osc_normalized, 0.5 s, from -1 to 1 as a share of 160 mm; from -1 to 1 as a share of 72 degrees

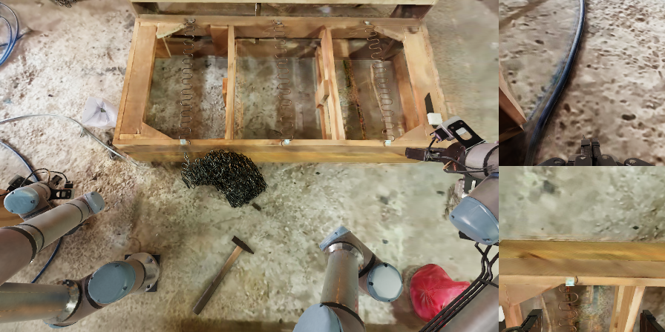R 371 -490 412, 45 2 -89, 0 100 2, 88. L 337 817 56, 32 41 -85, 82 -57 2, 3. Camera 137 4 1044, 28 -1 -96, 0 -100 1

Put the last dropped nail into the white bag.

[0.000, 0.000, 0.000, 0.000, 0.000, 0.000, -1.00, 0.563, -0.301, 0.206, -0.153, -0.110, 0.455, 0.99]
